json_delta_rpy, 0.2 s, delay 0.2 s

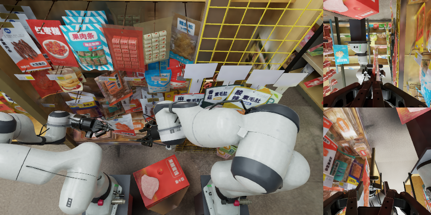R 250 124 710, 12 74 -66, -99 14 -2, 50. L 311 290 660, -19 -98 2, 98 -19 2, 1. Camera -152 18 1682, 51 -1 -86, 0 -100 1

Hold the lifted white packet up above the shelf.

{"right": {"position": {"x": -0.8, "y": 0.7, "z": 0.0}, "rotation": {"roll": 0.0, "pitch": 0.0, "yaw": 0.5}}, "left": {"position": {"x": -6.6, "y": -7.6, "z": 15.2}, "rotation": {"roll": -0.1, "pitch": -0.2, "yaw": -1.0}, "grip": 0.00}}
